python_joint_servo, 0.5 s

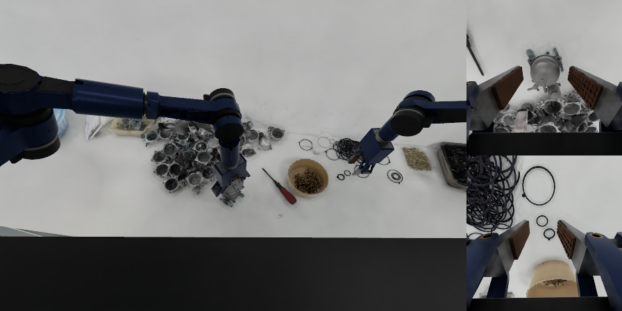R joints -32 30 -98 -98 -51 -42, 418 -449 56, 0 0 -100, -100 -4 0, 41. L joints 10 95 -60 96 -68 -112, 319 6 80, 1 -2 -100, -56 83 -2, 64. Torso joints 179. Base. Head 0 58. Camera 24 3 778, 52 0 -85, 0 -100 0
right.servo_j([-0.552, 0.524, -1.705, -1.718, -0.895, -0.736])
right.gripper.move(0.041)
left.servo_j([0.176, 1.654, -1.042, 1.672, -1.180, -1.962])
left.gripper.move(0.064)
torso.move(0.179)
base.move(0.000, 0.000, 0.000)
head.move(0.000, 1.011)

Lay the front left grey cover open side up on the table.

right.gripper.move(0.042)
left.servo_j([0.115, 1.615, -1.101, 1.624, -1.207, -1.982])
left.gripper.move(0.066)
head.move(0.000, 1.009)
